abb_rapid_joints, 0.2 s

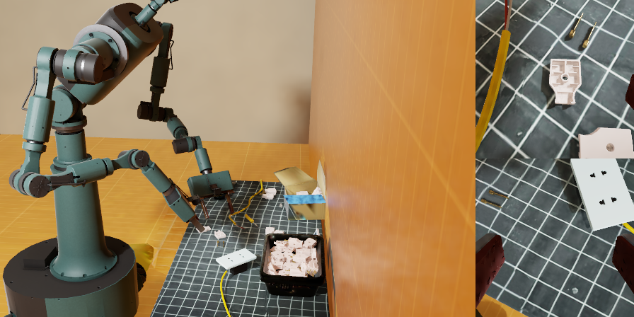R joints 128 -68 45 111 -7 -58 -152, 298 -285 149, 52 24 -82, 42 -91 0, 60. L joints -126 -102 151 -77 18 39 -5, 331 -47 72, 36 -58 -73, -86 -51 -1, 86. Camera 579 -1773 910, -10 93 -34, 99 11 0
T_ROB_R: MoveAbsJ [127.8,-68.4,44.8,111.1,-6.5,-58.1,-152.0], vmax, fine, tool0;
T_ROB_R: g_MoveTo 59.7;
T_ROB_L: MoveAbsJ [-126.4,-101.6,150.6,-76.9,17.8,39.3,-4.5], vmax, fine, tool0;
T_ROB_L: g_MoveTo 86.0;

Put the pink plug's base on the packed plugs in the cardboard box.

T_ROB_R: g_MoveTo 59.3;
T_ROB_L: MoveAbsJ [-126.0,-106.7,150.7,-68.4,21.7,36.0,-6.4], vmax, fine, tool0;
